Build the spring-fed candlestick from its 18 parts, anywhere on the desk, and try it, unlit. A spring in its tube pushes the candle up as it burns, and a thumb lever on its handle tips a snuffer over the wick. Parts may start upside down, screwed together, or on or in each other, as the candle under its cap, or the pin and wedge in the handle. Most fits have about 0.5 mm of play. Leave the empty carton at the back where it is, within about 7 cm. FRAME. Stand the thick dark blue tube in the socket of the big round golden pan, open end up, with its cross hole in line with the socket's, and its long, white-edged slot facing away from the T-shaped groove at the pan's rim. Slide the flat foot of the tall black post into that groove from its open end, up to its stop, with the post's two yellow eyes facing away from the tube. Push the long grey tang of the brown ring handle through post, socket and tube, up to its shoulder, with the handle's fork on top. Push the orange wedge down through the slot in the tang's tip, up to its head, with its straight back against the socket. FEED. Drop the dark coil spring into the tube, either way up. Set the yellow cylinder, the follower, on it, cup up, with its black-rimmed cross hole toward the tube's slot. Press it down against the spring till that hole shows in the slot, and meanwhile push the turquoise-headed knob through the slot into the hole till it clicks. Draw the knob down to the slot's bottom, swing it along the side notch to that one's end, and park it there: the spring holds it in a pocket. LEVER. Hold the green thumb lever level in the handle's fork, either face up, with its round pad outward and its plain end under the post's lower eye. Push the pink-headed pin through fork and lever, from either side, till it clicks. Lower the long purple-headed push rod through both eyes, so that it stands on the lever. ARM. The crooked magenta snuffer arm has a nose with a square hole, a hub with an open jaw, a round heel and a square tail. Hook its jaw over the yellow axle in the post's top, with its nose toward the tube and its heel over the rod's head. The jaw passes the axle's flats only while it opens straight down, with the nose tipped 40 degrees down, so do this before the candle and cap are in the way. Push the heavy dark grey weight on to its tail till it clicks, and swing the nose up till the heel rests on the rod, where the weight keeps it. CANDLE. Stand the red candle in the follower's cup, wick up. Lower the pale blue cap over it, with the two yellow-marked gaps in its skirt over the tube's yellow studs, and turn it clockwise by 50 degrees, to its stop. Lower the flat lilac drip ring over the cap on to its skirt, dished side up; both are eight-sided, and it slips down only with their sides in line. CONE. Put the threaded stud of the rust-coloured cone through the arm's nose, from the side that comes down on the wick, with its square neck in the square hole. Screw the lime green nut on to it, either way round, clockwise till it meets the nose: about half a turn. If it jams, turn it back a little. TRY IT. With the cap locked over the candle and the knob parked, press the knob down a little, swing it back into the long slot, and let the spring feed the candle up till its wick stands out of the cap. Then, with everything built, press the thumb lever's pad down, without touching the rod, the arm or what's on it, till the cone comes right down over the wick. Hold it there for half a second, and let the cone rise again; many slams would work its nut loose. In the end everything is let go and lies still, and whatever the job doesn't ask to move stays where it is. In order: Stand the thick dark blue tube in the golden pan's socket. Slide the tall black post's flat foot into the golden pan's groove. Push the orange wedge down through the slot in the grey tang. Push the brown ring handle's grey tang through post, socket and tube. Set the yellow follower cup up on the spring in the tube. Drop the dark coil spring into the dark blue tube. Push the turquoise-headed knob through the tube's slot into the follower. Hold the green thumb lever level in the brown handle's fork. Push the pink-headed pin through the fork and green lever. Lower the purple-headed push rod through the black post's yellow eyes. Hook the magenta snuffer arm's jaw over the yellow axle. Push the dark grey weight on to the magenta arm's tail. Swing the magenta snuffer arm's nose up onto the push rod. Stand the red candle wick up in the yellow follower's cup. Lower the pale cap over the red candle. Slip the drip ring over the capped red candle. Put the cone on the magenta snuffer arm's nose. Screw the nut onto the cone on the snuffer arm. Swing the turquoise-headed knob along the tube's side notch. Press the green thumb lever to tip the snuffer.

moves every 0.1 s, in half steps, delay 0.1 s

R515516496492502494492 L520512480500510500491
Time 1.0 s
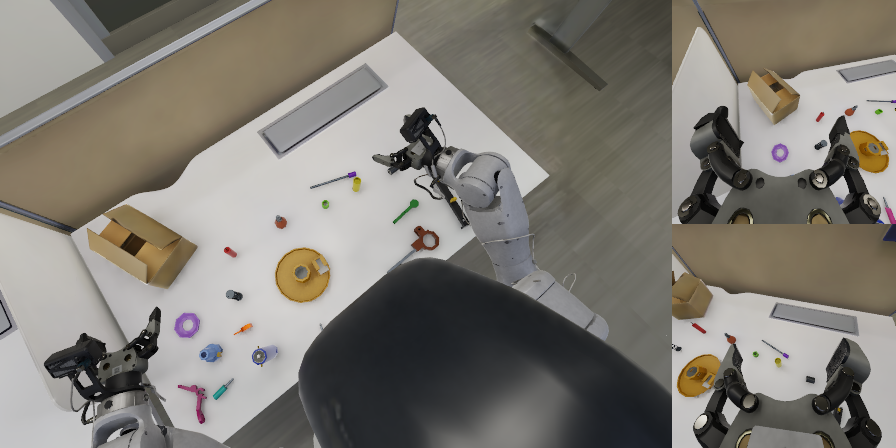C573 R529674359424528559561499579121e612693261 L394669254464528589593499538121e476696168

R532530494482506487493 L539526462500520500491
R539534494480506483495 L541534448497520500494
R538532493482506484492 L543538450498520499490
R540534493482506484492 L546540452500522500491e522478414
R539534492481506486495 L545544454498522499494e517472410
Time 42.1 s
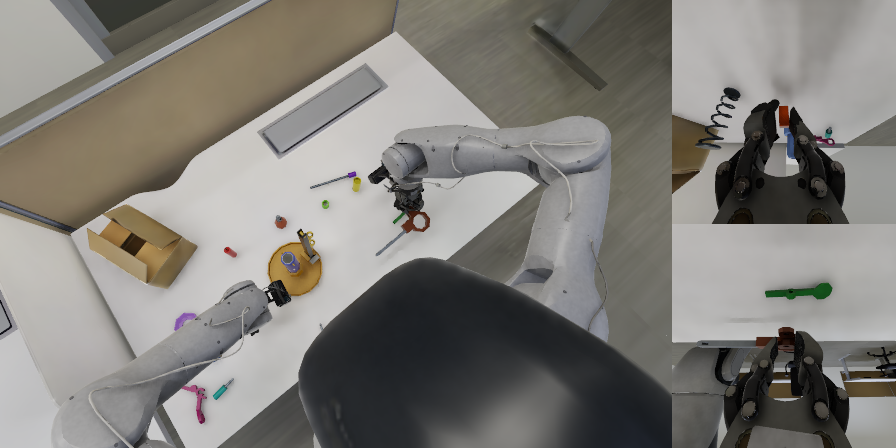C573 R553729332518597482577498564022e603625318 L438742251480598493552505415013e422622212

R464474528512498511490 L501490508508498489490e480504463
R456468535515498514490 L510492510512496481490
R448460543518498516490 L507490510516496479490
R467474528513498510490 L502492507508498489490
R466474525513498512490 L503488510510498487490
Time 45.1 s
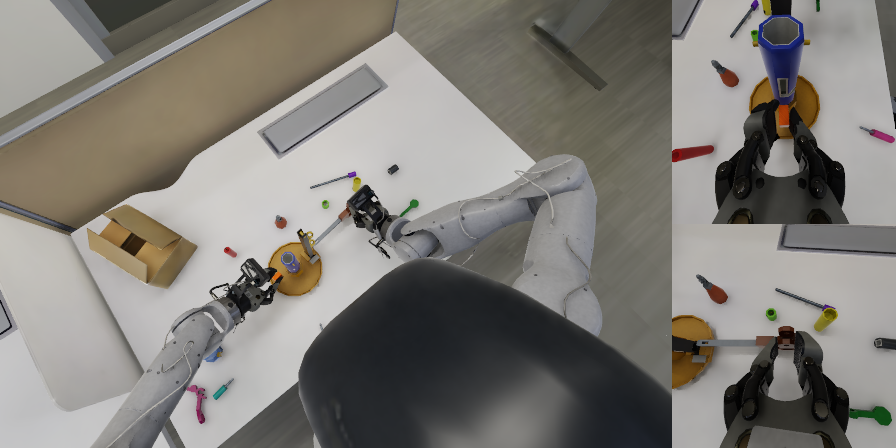C573 R512730335439551561571500571022e611649312 L462726282560552561571501430013e414640186

R499514492502500501490 L505508504
R497514490 L506508505
R498512493 L504506505501500498490
R497504498 L502504504
R499500502
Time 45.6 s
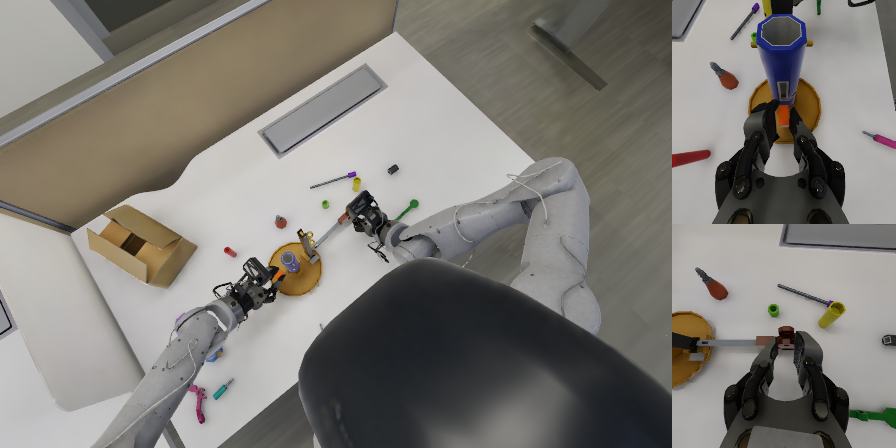C573 R512733333439550561571500571022e610651312 L463728283560551562571501430013e415641187

hold
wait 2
R502500501500500503490
R503500500
R504502498
hold
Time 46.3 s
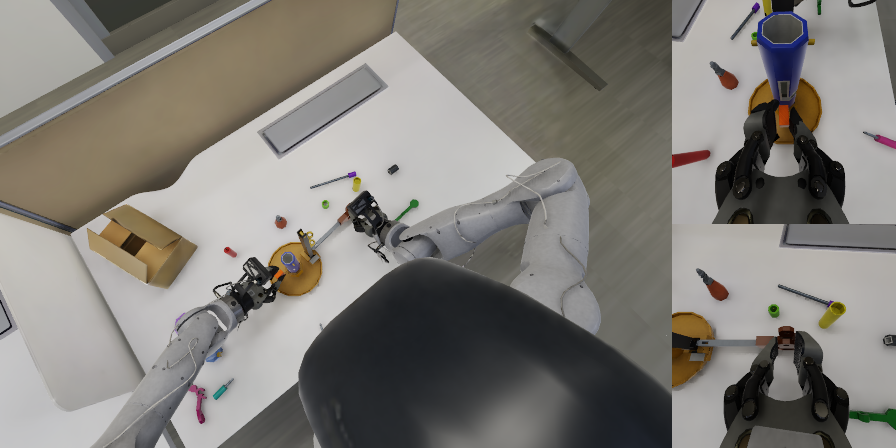C573 R512733333438549561571501571022e610651312 L463728283560551562571501430013e415642188

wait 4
R495500496
R492500491
R488498489
R486498485
R485500486
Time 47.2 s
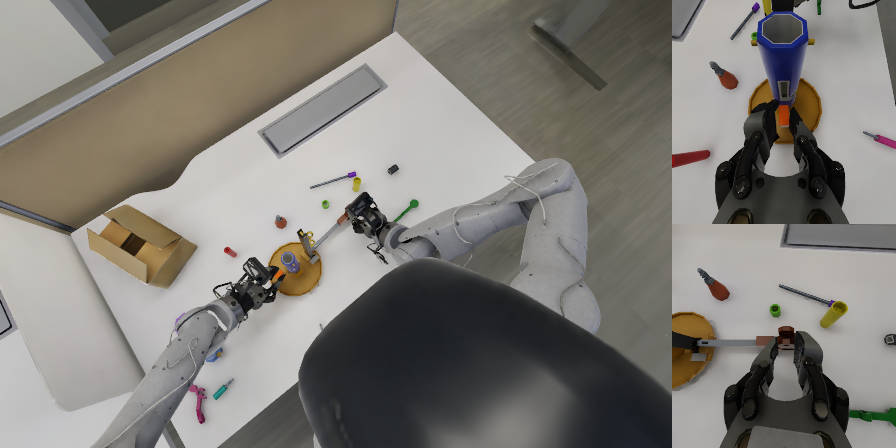C573 R511733332439549562571500570022e609652312 L463728283560551562571501430013e415642188

R485500486
R485498486
R485498486
R484500485
R485500486
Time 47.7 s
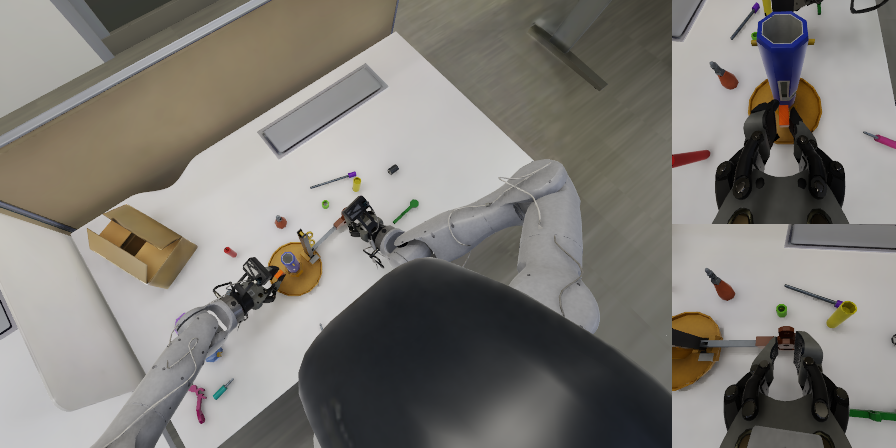C573 R508733329439549562571500570022e606654312 L463728283560551562571501430013e415642188

R485500486
R485500486
R486500485
R488500486
R490500490
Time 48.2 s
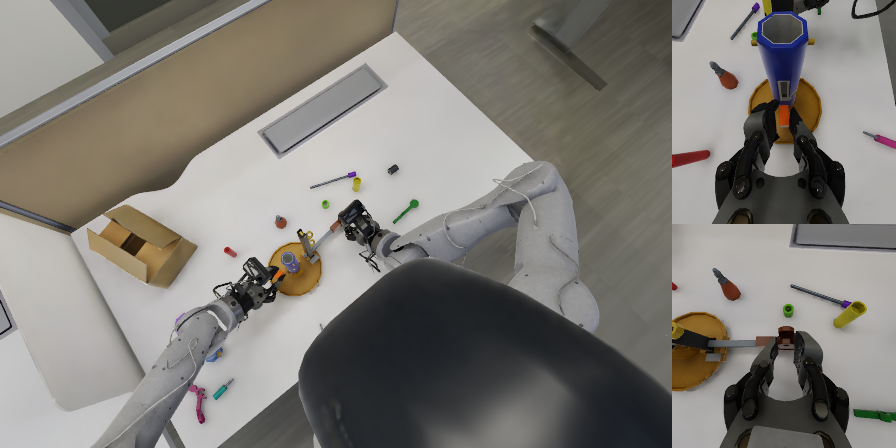C573 R505733326439549562571500570022e604656313 L463728283560551562571501430013e415642188

R490500490
R488500489e485498506
R487500488e482498507
R485498486
R486500485
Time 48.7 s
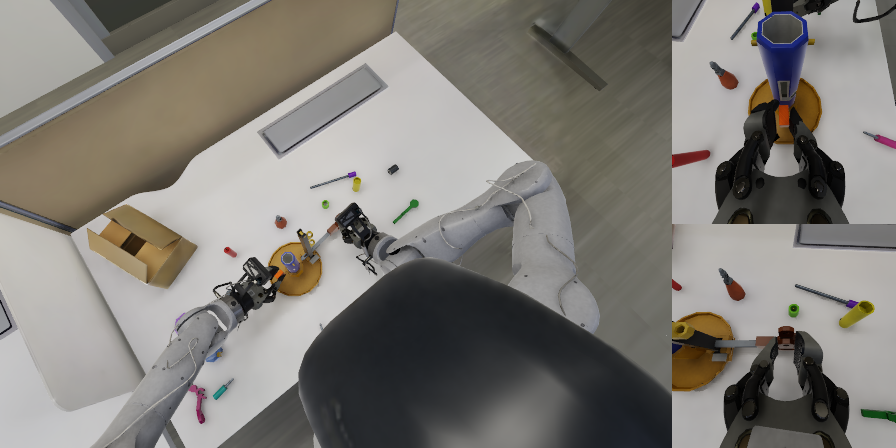C573 R503733324439549562571501570022e601656313 L463728283560551562571501430013e415642188

R486500485
R485500486
R487500488
R487498488
R485498486
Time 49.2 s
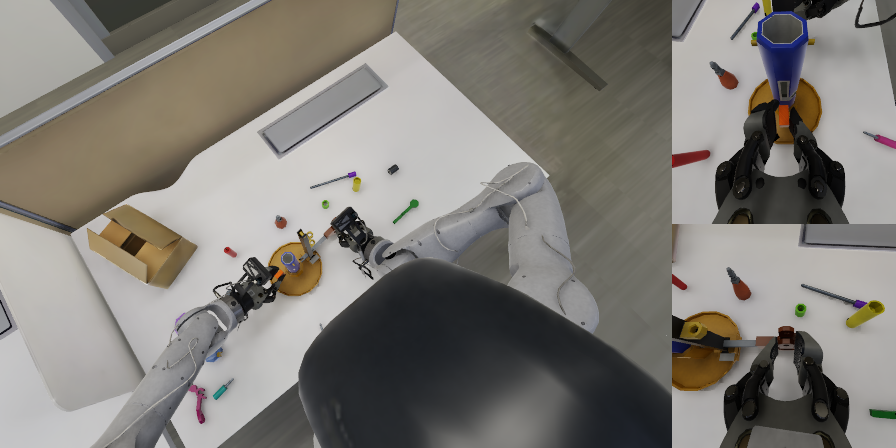C573 R501733322439549562571501570022e598658313 L463728283560551562571501430013e415642188

R485500486
R487500488e481498506
R487500488e480496507
R485498486
R489498492
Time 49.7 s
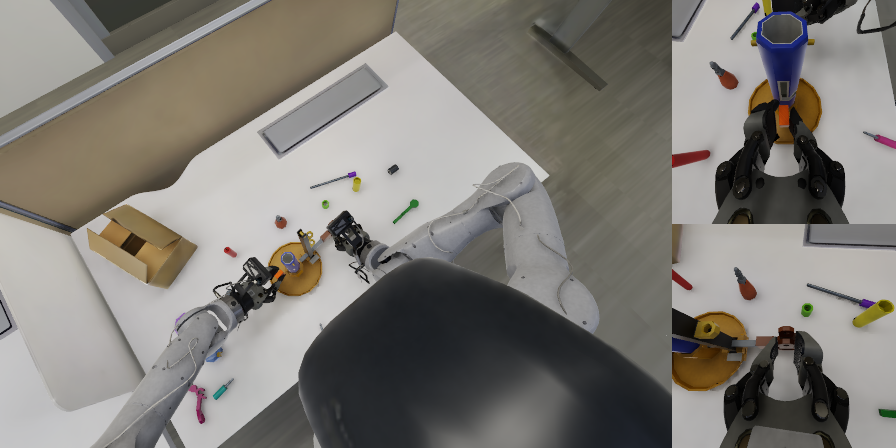C573 R498733319439549562571501570022e594659314 L463728283560551562571501430013e415642188

R489498492
R488500489
R485498486e479496504
R486498489
R486498489
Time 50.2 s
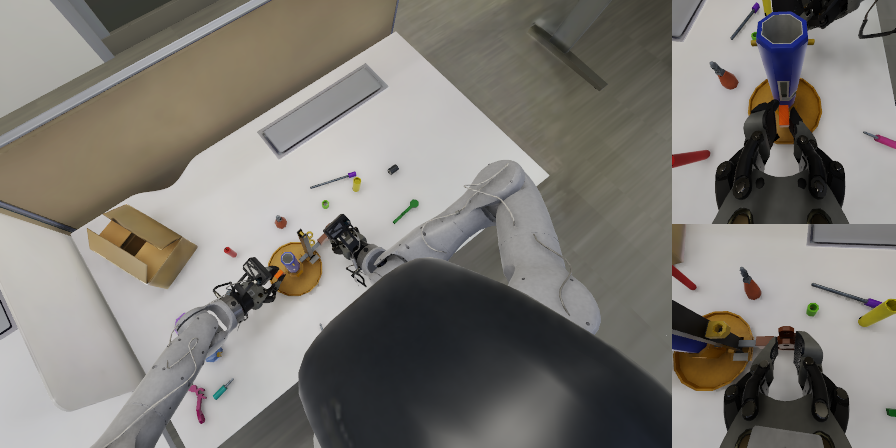C573 R496733317439549562571501570022e589658315 L463728283560551562571501430013e415642188

R487498488
R485500486
R484500488
R484498488
R485498486
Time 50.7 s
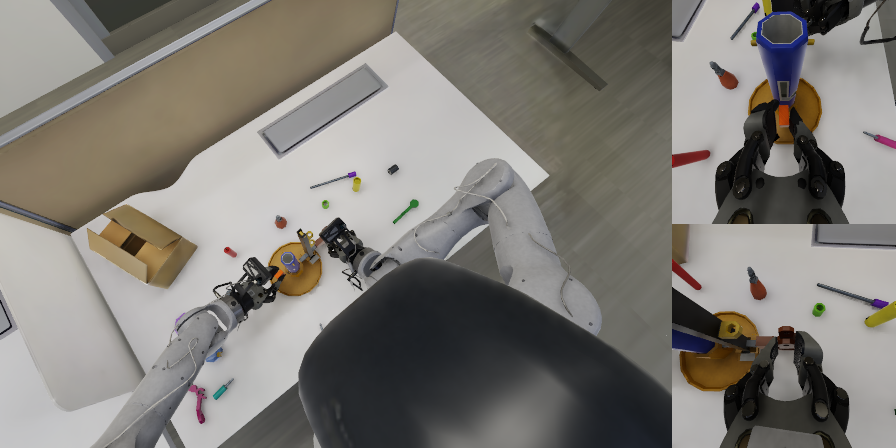C573 R493733314439549562571501570022e584658316 L463728283560551562571501430013e415642188

R485500486
R487500488
R487500488
R487500488
R490500490
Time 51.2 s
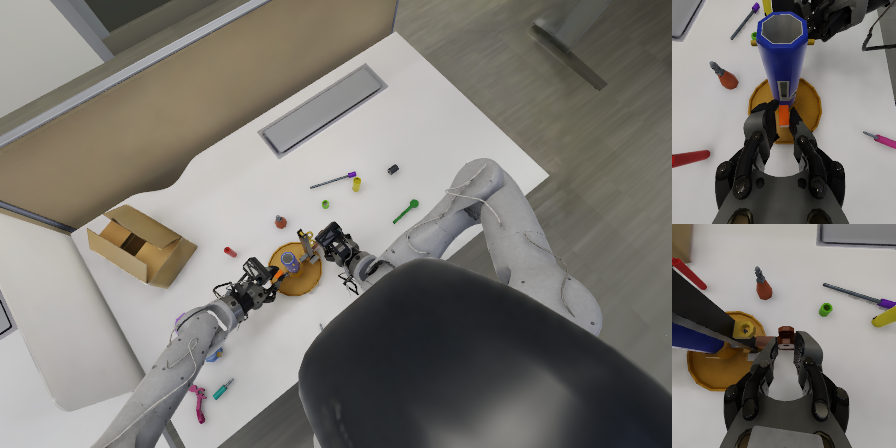C573 R490733311439549562571501570022e579658316 L463728283560551562571501430013e415642188

R495500496
hold
hold
hold
L501498498501502496490
L501498498502504494490
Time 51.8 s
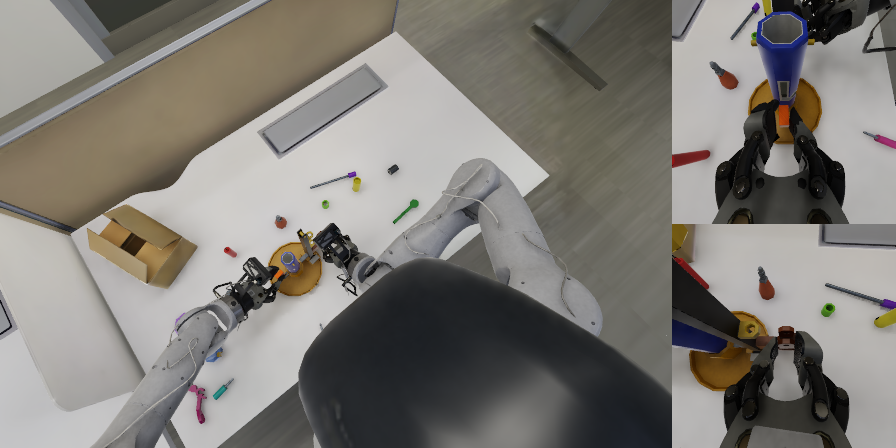C573 R490733311438549561571501570022e578657316 L463727283562549561571500429013e415642188

L502506501
L505510504
L506512505
L504510505
L503512502
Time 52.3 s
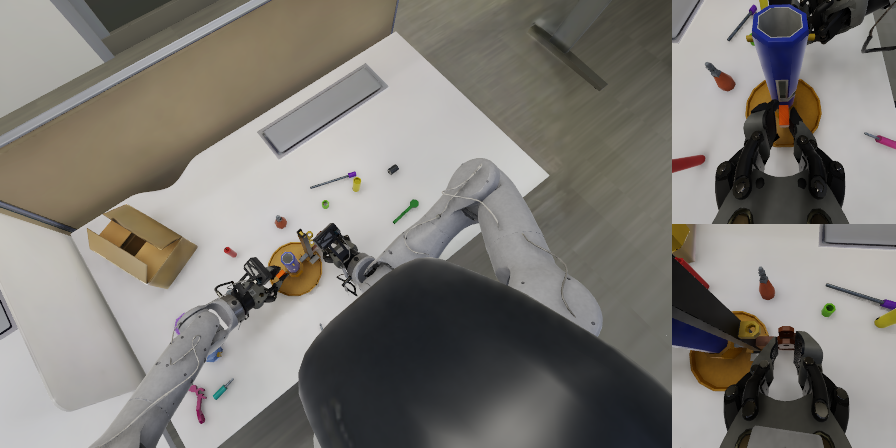C573 R490733311438549561571501571022e578657316 L464730284563549561570500429013e416644190

L502514501
L500514500
L500514500
L500512500
L500512500
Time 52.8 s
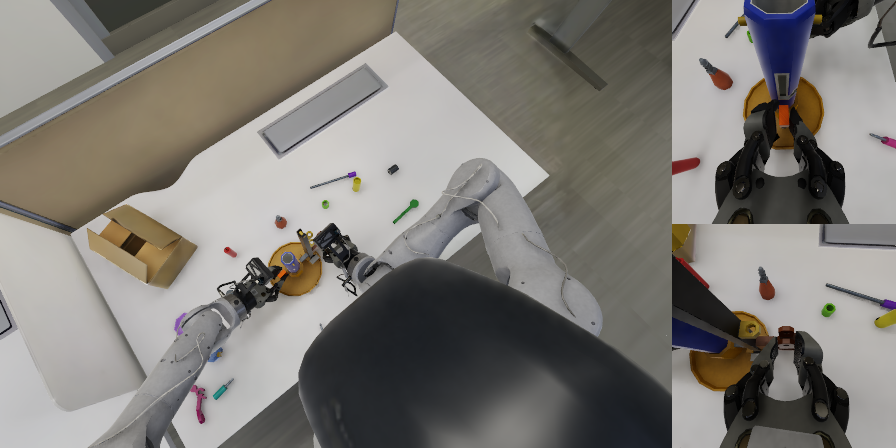C573 R490733311438549561571501571022e578657316 L464733284563548561570500429013e417646191

L500514500
L500516500
L500516500
L498510499
L498510499
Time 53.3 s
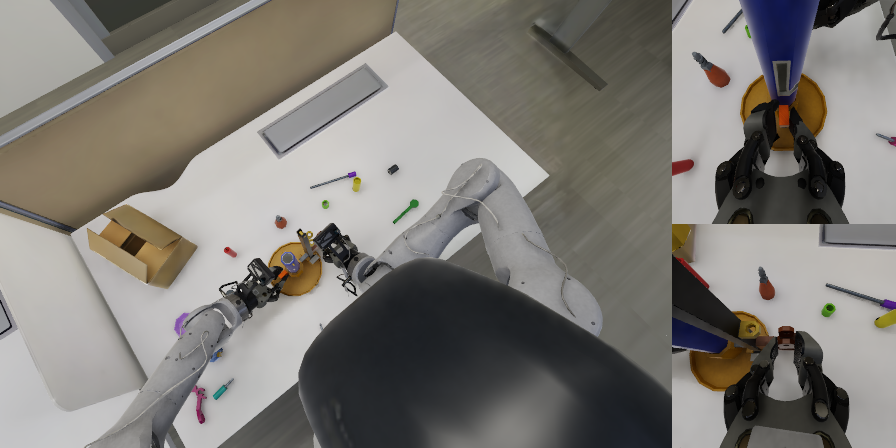C573 R490733311438549561571501571022e578657316 L464736284563548561570500429013e418648192

L500514500
L500514500
L498506499
L500500500
hold
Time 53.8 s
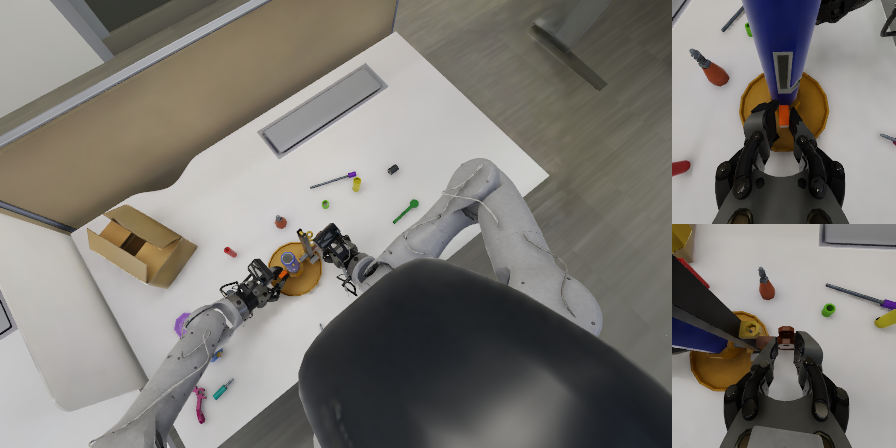C573 R490733311438549561571501571022e578657316 L464737285563548561570500429013e418649193

L498500499
L500498497
hold
hold
hold
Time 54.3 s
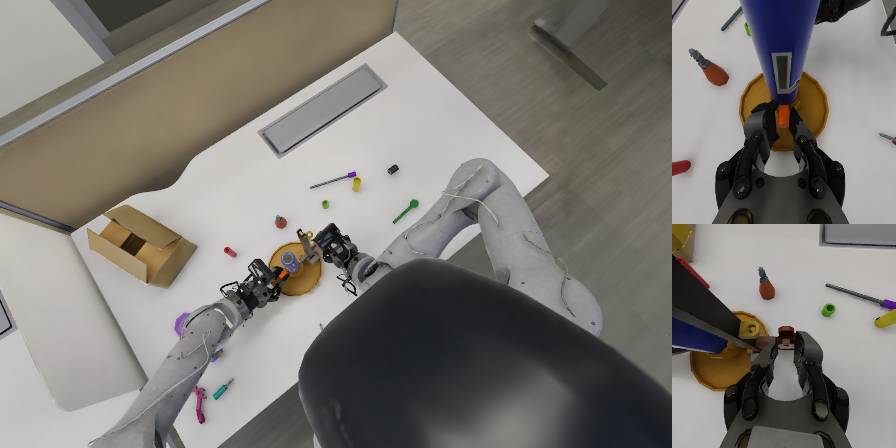C573 R490733311438549561571501571022e578657316 L464737284563548561570500429012e418648193

hold
R500500500500498500514
R500500500500498500514
R500500500500500500511
hold
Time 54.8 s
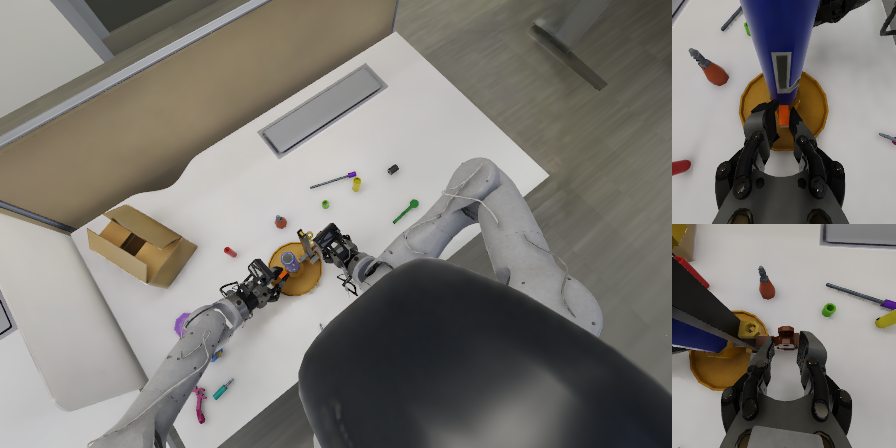C573 R490733311438549561570501571034e578656316 L464737284563548561570500429012e418648193

hold
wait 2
R522484484
R543468470497500498500
R535476474
R533480510492504494500
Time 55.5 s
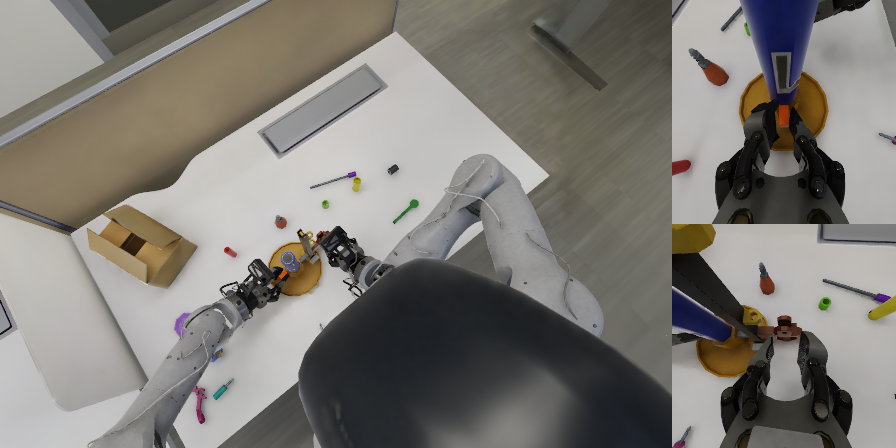C573 R495729307438551560570501571034e580651318 L464737284563548561570500429013e418648193

R546484535484508488500e522422521
R545482556480510487500e523396522
R535482569481508486500
R526486562486508489500
R525484564486510489505
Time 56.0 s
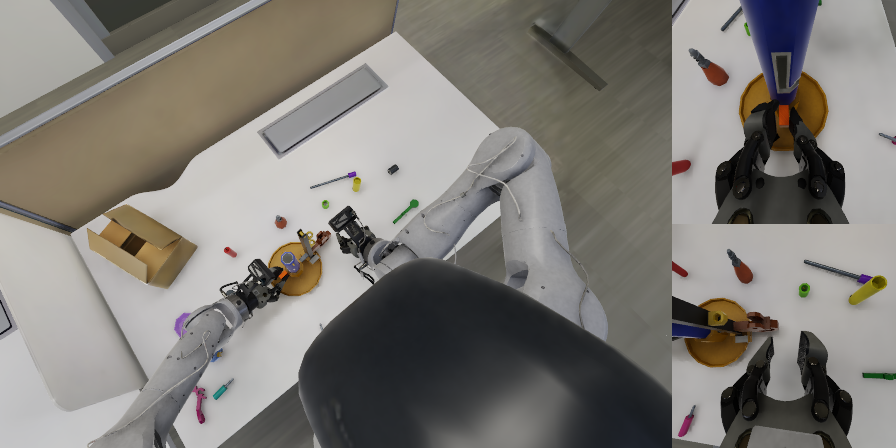C573 R505728317450568553576504565034e584634321 L464737284563548561570500429013e418648193

R529490567479510484505e515416496
R520486560487508490500e504428495
R517484563487510490500 L496500502501514498490
R523492562478510483500 L494500505501528498490
R512486557487508490500 L494504508500520503490
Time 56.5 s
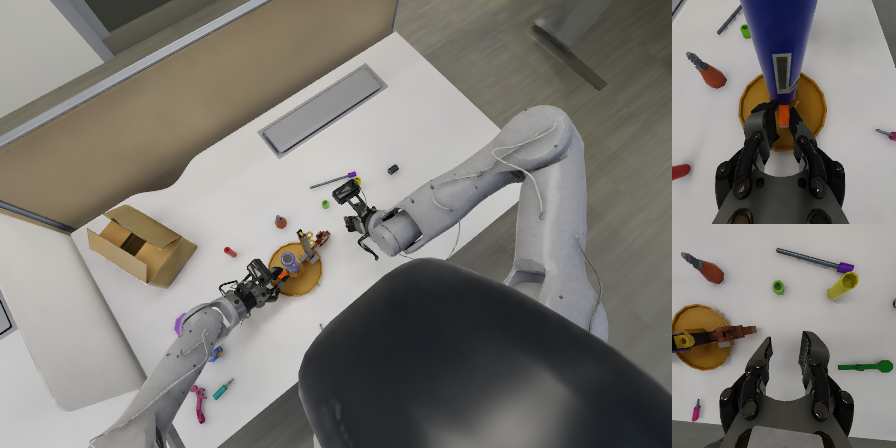C573 R513728330465584541581506558038e587619320 L464736284570547555562499422013e419649196

R509486557487508490500 L493504510500522503490
R519494554475510484500 L493502510500532503490
R516486575476514482505 L492504511500520503490
R512486574476514482505 L496504509
R508488569474512481505 L498504503
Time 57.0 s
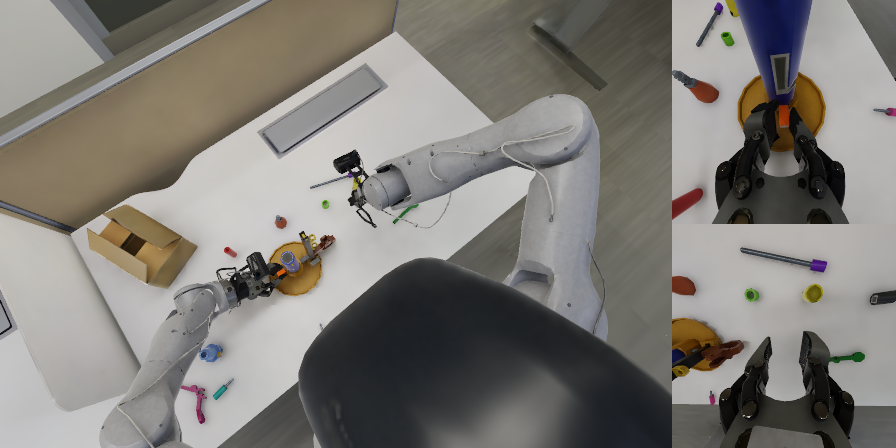C573 R517727343481595524587505549042e585611319 L463736285577547542549499413013e423650205

R505490564477512480500
R499492544488508489500
R498500533487506490500
R500502527481506488500
R499500534487506488500
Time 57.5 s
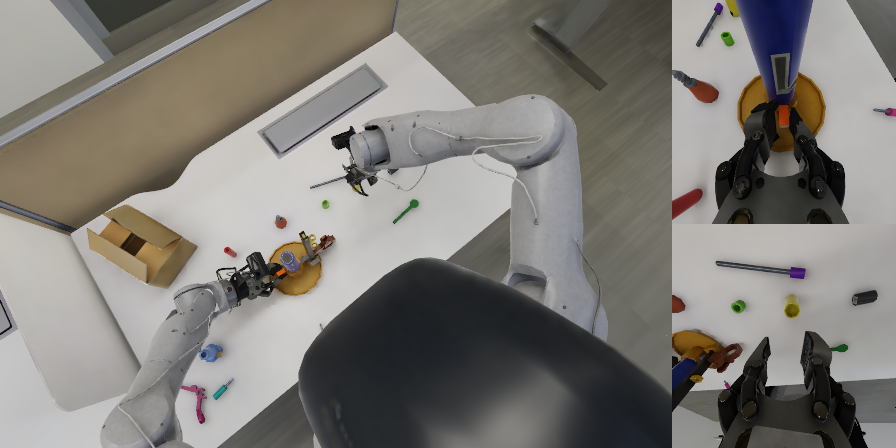C573 R518725353494600508591502541044e575611319 L463736285577547542549499413013e423650205

R497502520495504494500
R497510510497502498500
R499514504497500498500 Le501490508
R499516504497500498500 Le500490510
R498516503495500496500
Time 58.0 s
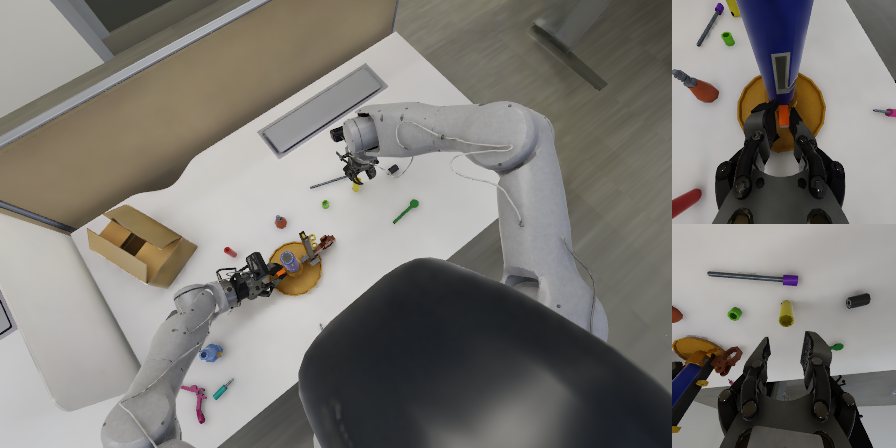C573 R518727357498600504592500539044e569614319 L463737285577547542549499413013e423650206

R499516504
R498514506497502498500e493522502
R499508502
R497504500
hold
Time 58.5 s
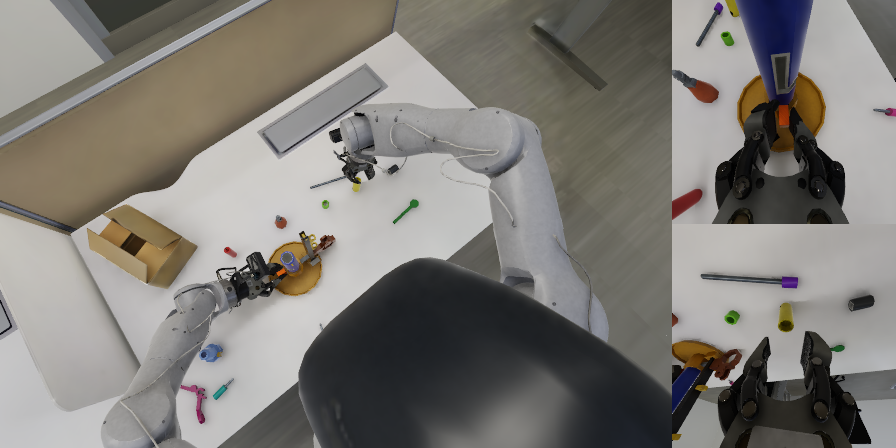C573 R518729357500600501592499538044e567617319 L463737285577547542549499413013e423649206

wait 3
L499502502500498503514
L499502502500498503514
L499502502502500501511
hold
hold
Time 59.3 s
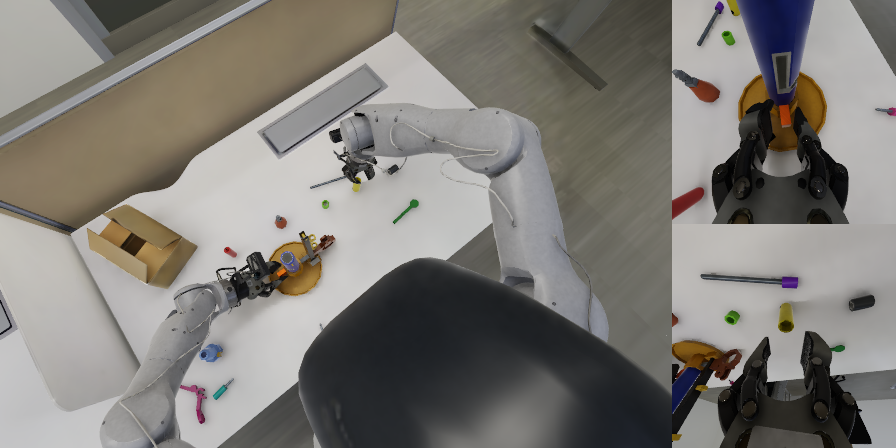C573 R518729357500600501592499538044e567618319 L463737286577548543549500413025e423649206

hold
hold
R499514502500490500500 L478484486
R499526502500482500500 L455470474
R500526497500484500500 L451474478
R501524498500484500500 L454472481499494502500
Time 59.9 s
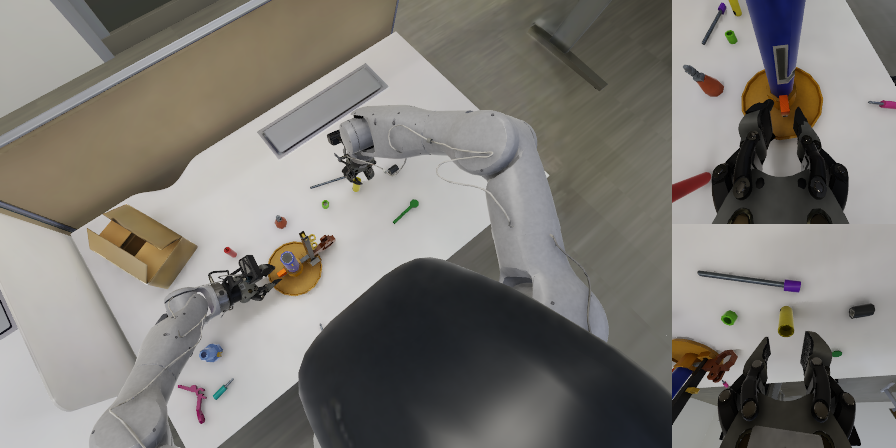C573 R518733357500600501589500546044e566620320 L456733282576548543549500413025e420645202

R499526502500482500500 L451464475499490502500
R500526500500484500500 L445464476499490502500
R500518497500492500500 L446466475500488500508
R498512499 L443468472499484502508
R497508500 L442470471499484502506
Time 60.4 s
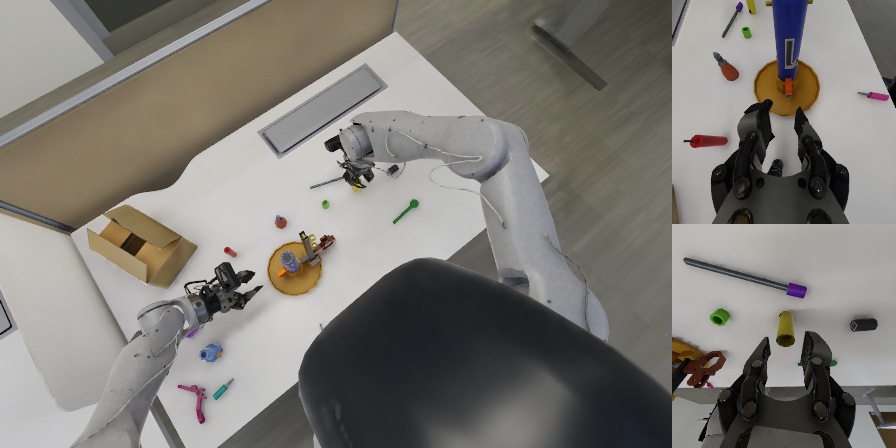C573 R518738358499600501584500554044e565623320 L444725276571549550558499418032e415639192

R498504499500498500464 L443476469502484501507
R498502499500498500464 L440484463500480500506
R498500499500500500476 L440490463499480502500
R498500499500500500484 L451500468499484502507
R498500499500500500484 L461506476500486500506
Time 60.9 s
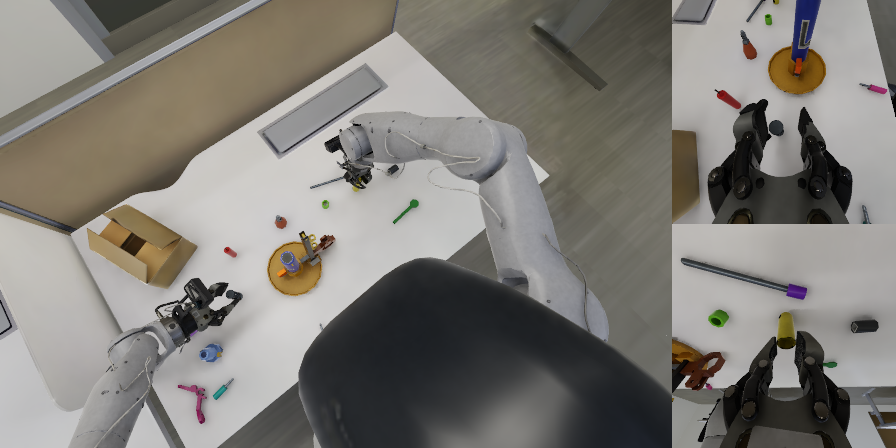C573 R518738358499600501584500554025e564623320 L430722268562550560570500428041e413635180

R498500499500500500484 L470510477500488500500
L476510479500490500500
L479508484500492500500
L487506488
L492508494500494500500
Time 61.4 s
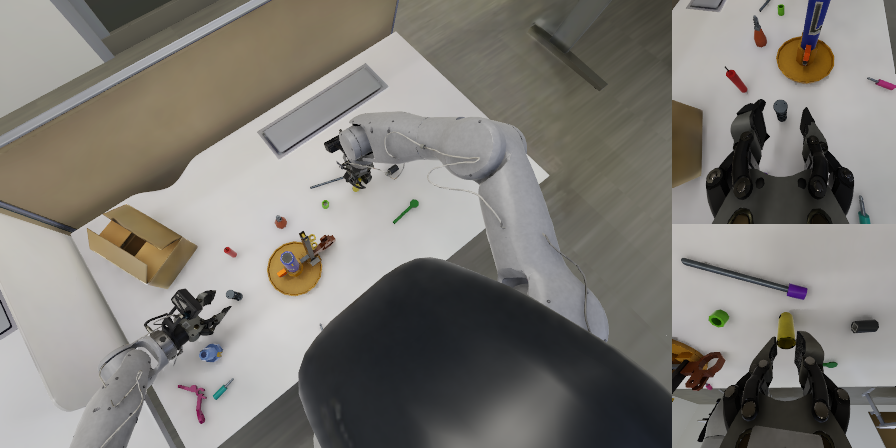C573 R518738358500600501584500554025e564623320 L425724264558550565575500433044e413635176

L493514500500494500500
L497516500500496500500
L499516502500496500500
L499514502500496500500
L499508502
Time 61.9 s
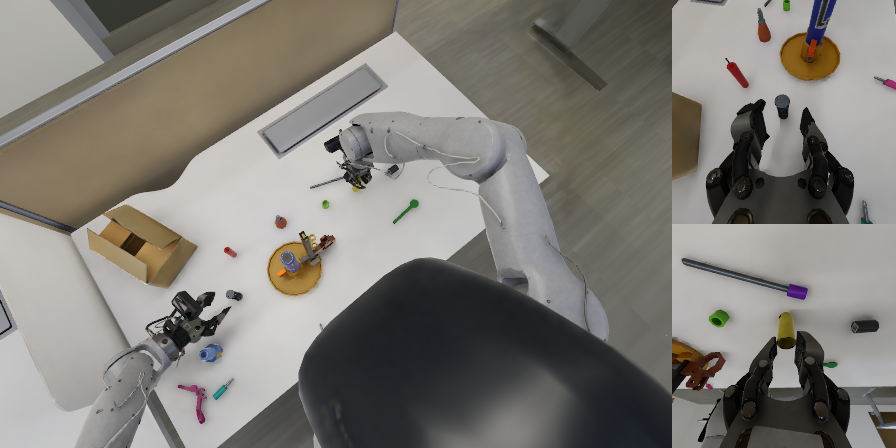C573 R517738358499600501584500554025e564623320 L424727264555550567577500437044e413636176

hold
hold
hold
L504508511
L511514518500502500500
L515514516500506500500
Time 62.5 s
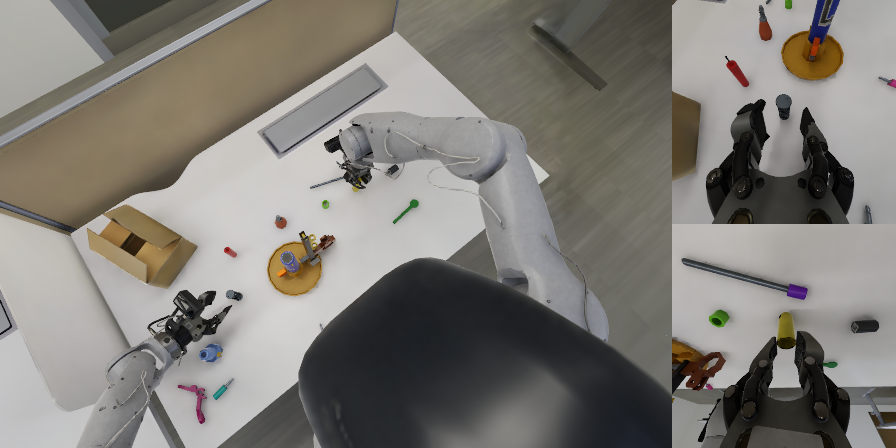C573 R517738358499600501584500554025e564623320 L425729266555550567577500437044e413637178

L512512514
L509510512
L507508510500502500500
L507508510
L507506508500502500500
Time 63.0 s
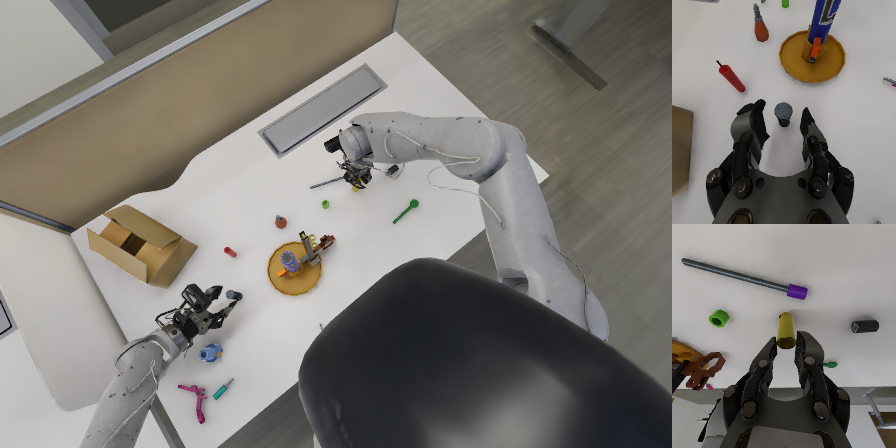C573 R517738358499600501584500554025e564623320 L427731269556550566576501435044e414640182

L505506506
L504504505
L505502504498500499465
L502500501500500500465
L502500501500502500477
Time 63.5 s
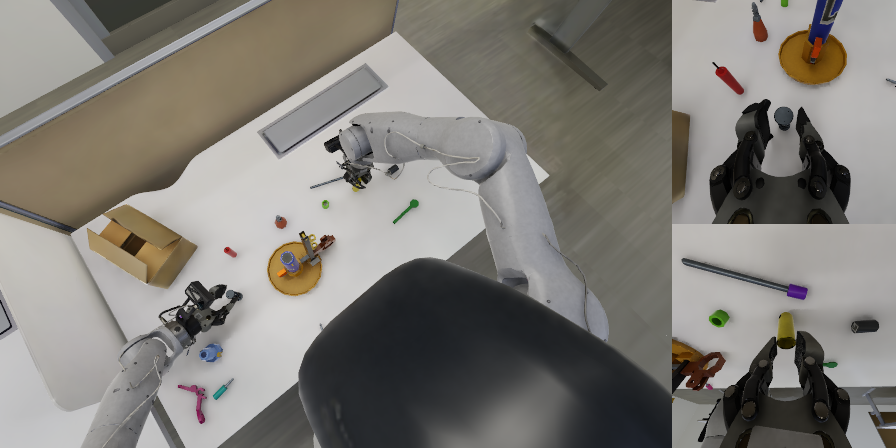C573 R517738358499600501584500554025e564623320 L428732270557551565575500434024e414640183

L500500500500500500485
L500500500500500500485
L500500500500500500485
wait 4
L505462506503500500490
L509422512504498501490
L522398531512494501490
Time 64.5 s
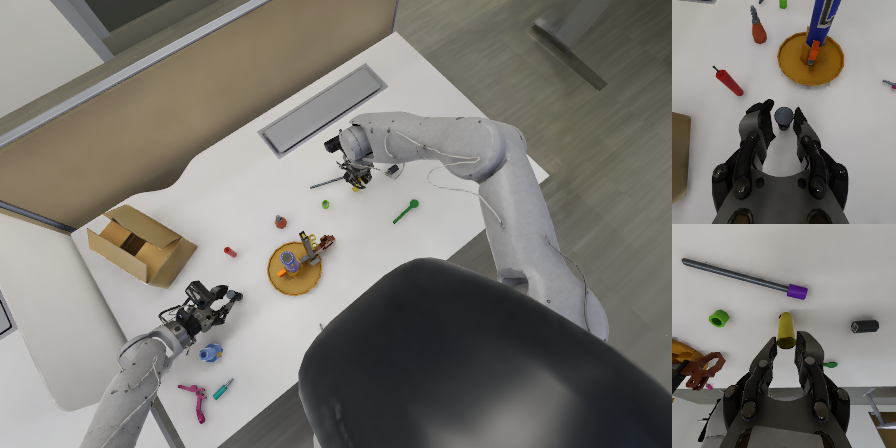C573 R517738358499600501584500554025e564623320 L429726271556550566576501435024e413637180

L535398546516492502490
L550402553516490502490
L553404555514486501490e500484460
L563406550511486498490e502490464
L567408548510486497490
